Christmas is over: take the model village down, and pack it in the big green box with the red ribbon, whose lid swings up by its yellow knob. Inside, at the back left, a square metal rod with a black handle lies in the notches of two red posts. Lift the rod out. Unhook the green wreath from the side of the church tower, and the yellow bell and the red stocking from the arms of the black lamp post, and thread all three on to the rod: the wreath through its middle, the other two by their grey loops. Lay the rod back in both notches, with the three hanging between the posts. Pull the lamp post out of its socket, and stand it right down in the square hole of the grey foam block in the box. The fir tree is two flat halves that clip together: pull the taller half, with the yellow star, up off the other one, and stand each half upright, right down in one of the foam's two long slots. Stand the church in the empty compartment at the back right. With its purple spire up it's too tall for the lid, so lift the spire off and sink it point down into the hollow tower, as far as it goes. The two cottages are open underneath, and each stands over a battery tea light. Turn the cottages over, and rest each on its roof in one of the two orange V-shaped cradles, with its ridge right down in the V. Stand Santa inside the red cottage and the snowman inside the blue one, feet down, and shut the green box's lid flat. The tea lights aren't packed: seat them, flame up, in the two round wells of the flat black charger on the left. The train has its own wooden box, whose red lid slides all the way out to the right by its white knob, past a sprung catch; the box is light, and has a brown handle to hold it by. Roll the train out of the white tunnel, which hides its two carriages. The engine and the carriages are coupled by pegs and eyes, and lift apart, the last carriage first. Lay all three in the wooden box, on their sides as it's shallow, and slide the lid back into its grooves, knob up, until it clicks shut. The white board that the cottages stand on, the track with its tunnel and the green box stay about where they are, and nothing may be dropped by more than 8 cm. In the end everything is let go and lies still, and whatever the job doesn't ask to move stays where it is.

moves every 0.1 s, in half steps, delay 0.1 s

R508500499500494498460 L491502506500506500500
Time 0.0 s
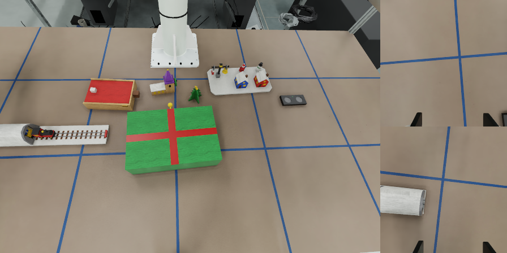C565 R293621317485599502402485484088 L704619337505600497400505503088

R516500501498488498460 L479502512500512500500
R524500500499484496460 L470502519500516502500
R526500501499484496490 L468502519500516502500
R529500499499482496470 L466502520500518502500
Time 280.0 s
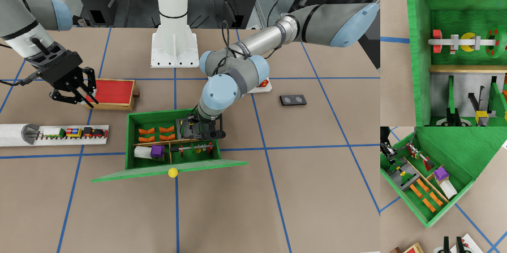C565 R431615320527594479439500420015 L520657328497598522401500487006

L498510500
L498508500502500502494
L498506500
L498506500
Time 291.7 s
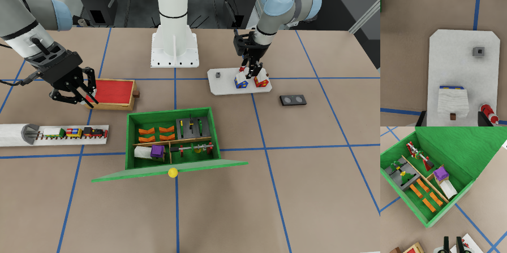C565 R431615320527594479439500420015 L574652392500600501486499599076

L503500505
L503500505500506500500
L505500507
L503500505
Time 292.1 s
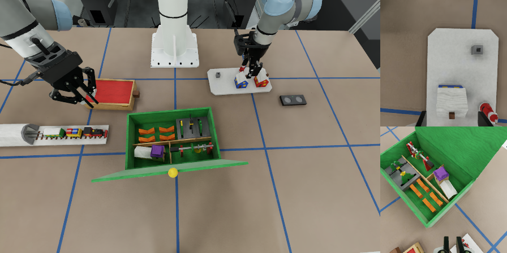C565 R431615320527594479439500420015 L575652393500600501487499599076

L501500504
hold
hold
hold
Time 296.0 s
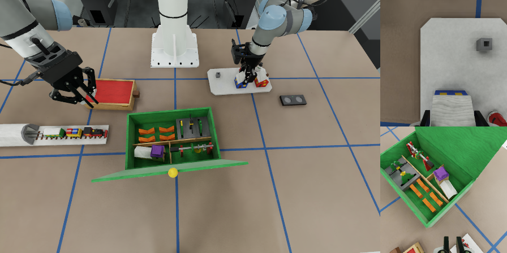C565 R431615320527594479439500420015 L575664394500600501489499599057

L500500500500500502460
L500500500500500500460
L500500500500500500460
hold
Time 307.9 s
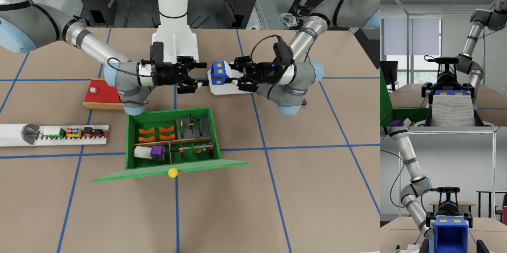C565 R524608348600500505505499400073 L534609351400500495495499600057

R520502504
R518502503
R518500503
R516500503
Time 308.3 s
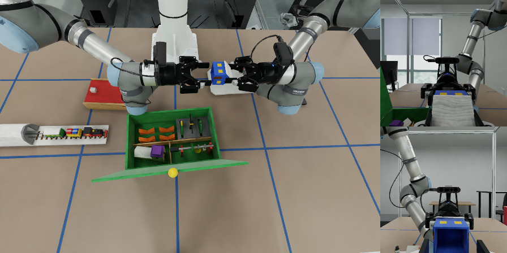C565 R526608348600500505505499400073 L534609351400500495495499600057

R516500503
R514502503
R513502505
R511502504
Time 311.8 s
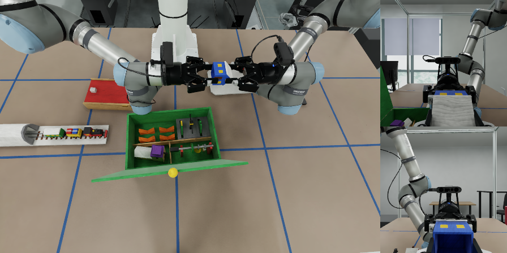C565 R530608349600500505505500400056 L535609350400500495495500600070

L500500500500500500505
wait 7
R488500498 L512500502
R479500494499500504490 L524500502
R467502492499500506490 L534500502
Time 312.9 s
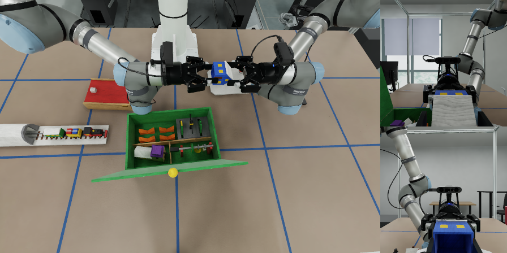C565 R530608349600500505505500400056 L535609350400500495495500600076

R461502489501500508490 L542500504
R459502488501500508490 L544500504
R460502485499500514490 L543508508501500494478
R463504479499500518490 L540516514502500488478
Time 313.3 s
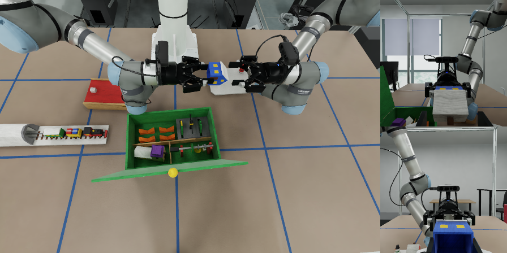C565 R525608348600503505505500400056 L540609351400500495495500600076

R464504475498500522490 L539522517501500482478
R465504471497500526490 L537524521502500480490
R467504471497500526490 L534526523502500478487
R465504469497500528490 L530528524502500476500
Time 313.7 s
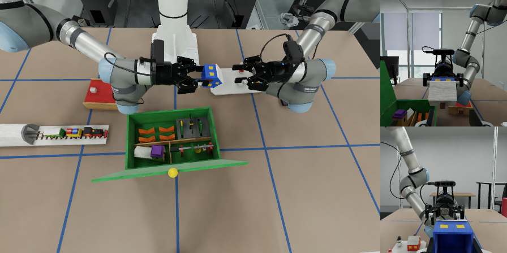C565 R521608345599512505505500400056 L545611353400507495495499600054

R465504469499498530490 L528530525503500474500
R463504467499498530490 L524532527503500472500
R461504466498498532490 L523534529503500472500
R467504471497500526490 L518528524502500476500
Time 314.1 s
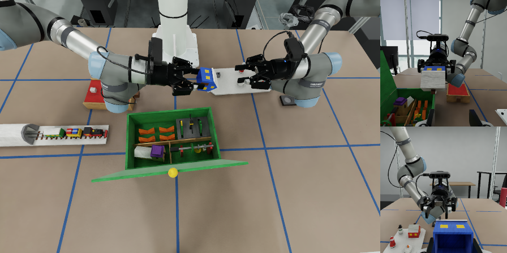C565 R517609342597524506506499400056 L548615356402518495495499600054

R467504471497500526490 L518528526502500476500
R467504471497500528490 L518528526501500474500
R463502469497500530490 L518532526501500472500
R461502468498500532490 L519534528501500472500
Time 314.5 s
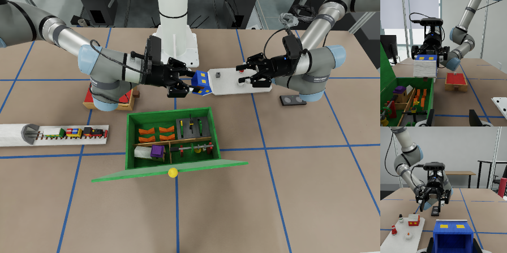C565 R513609338593535506507499400056 L550618359404529495494499600054

R467502471497500526490 L516528525502500476500
R466504473499500526490 L515530527502500476500
R467506471497498526490 L515530527503500474500
R463508471499498528490 L517532530503498472500
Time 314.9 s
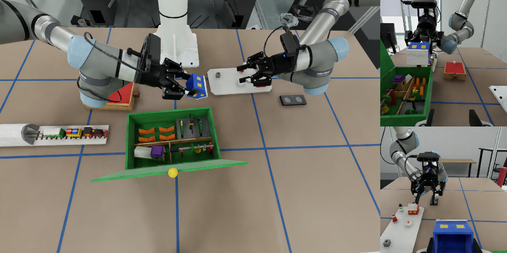C565 R509609335589546506507499400056 L552622361408539495494499600054

R461508468499498530490 L519534530503498472500
R466506473497500526490 L516530525502500476500
R464510475497500526490 L516530525502500476500
R464512475497500526490 L515530527502500476500
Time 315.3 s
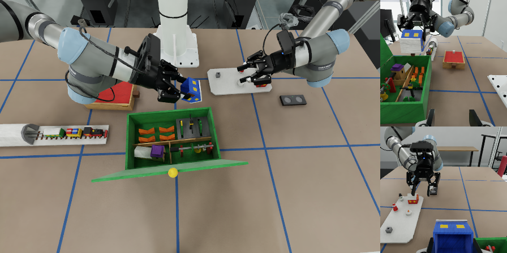C565 R505610332583556506508498400056 L554626364413549495493499600054

R462516475497500528490 L517532530503500474500
R458518474499498530490 L519532530503500472500
R464516477499498526490 L515528527502500476500
R463518479499498526490 L516528525502500476500
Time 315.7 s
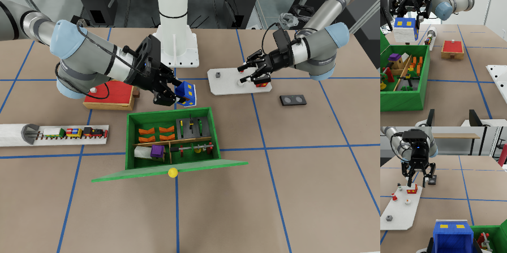C565 R501612329576565505508498400056 L556629367419558495493498600054

R463520479497500526490 L516528525502500476500
R461524481497500528490 L518530526503500474500
R459526480497500528490 L517532528503500474500
R459526480497500528490 L517530528503500474500
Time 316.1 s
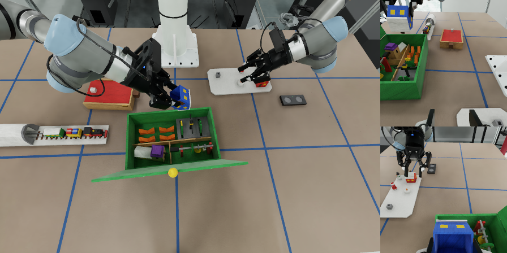C565 R497614327568573505509498400056 L558632370425566495492498600054

R459528482499500526490 L517530528502500476500
R461530483499500526490 L516528525502500476500
R460532485499500526490 L516528525502500476500
R460532485497498526490 L516528525502500476500
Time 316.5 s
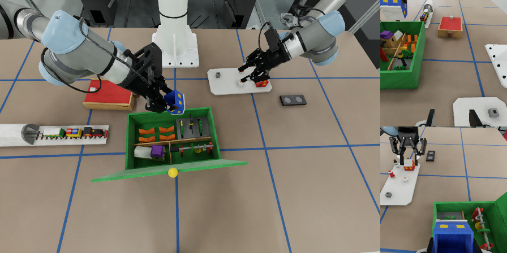C565 R492618325560580504509499400056 L560636373432573496492498600054

R460534485497498526490 L516528525500500476500
R464528485498498522490 L514524523502500480500
R466530488498500522490 L514524523502500480500
R466530488498500522490 L514524521502500480500
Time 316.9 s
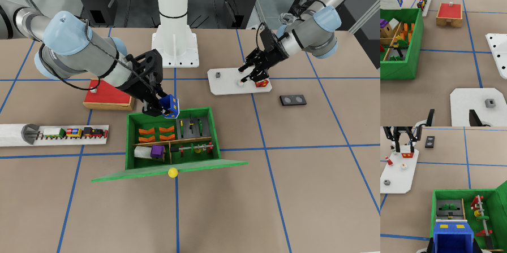C565 R487622323552586504510499401056 L562639376439580496492498600054

R466532488498500522490 L514524521502500480500
R466532488498500522490 L514524523502500478500
R465534490498500522490 L516524523502500478500
R467534492498498522490 L516524523502500478500
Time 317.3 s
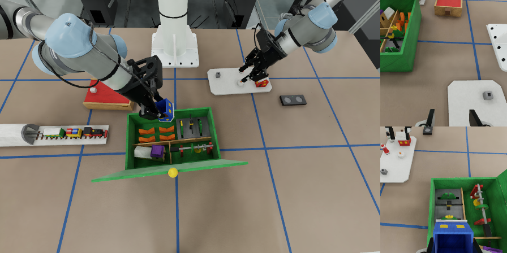C565 R483625321544590503510499401056 L564642378447584497491498600054

R474528495499498518490 L513520519501500484500
R474528495499498518490 L511520518501500484500
R475528493499498518490 L511520518501500484500
R473532493498500520490 L512522521501500482500
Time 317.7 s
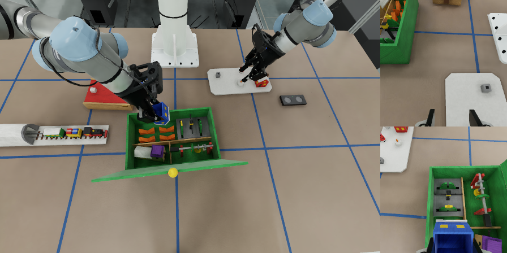C565 R479629320536593503511499401056 L566644380453588497491499600054

R469534492498500520490 L514522521502500480500
R469536492498500522490 L514524523502500480500
R467536492498498522490 L514524523502500478500
R474528495499498518490 L511518518501500484500
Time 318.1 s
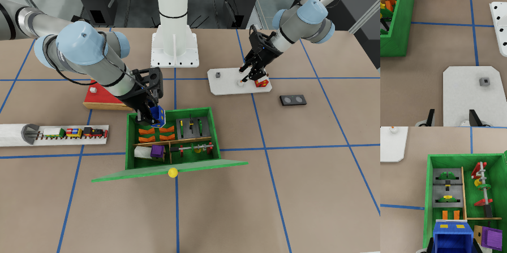C565 R476633319528596502511499401056 L567647382460592497491499600054

R474530495499498518490 L511518518501500484500
R473530493499500518490 L513520519501500482500
R471534493498500520490 L514522521501500482500
R467536492498500522490 L514522521502500480500
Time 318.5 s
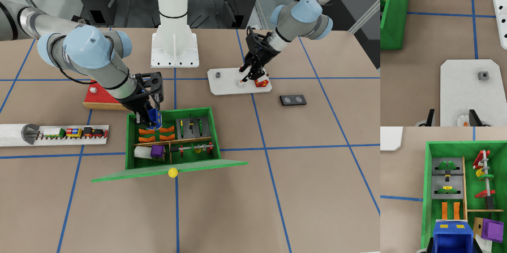C565 R472636318521598501512499401056 L569649384467594498490499600054

R467536492500500522490 L514522521502500480500
R469534492500500520490 L514522521502500480500
R473530493499500518490 L511518518501500484500
R476528496499498516490 L509518518501500484500
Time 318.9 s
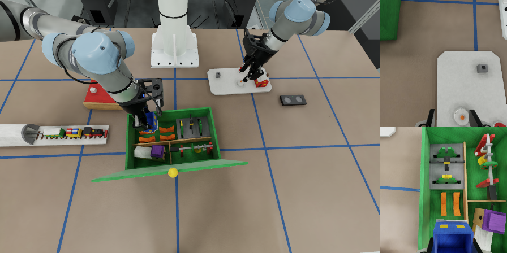C565 R468640317512599501512499401056 L571652387475597498490499599054

R478526496499498514490 L509518518501500484500
R480524496499498514490 L509518518501500482500
R482522497500500512490 L509518518503500484500
R482520497500500512490 L509518516503500484500
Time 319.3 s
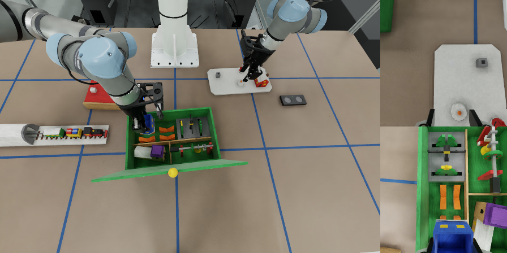C565 R466642316507600500512499401056 L572654389482598499490499599054

R484518497500500510490 L509516516503500486500
R486518497500500510490 L508514514501500486500
R488516498500500510490 L508514514500500488500
R488514498501500508490 L506512513500500490500
